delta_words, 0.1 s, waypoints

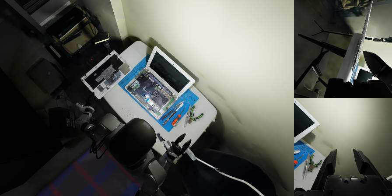R 203 797 -60, 63 -28 73, 37 -72 -59, 40. L -352 1023 190, 12 49 86, 5 -87 49, 82. Camera 1004, 0 98 18, 100 0 0

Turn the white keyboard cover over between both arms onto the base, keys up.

R down 1 tipaway 0 close 1 L right 14 up 18 away 14 tipaway 17 ccw 5 tipright 1
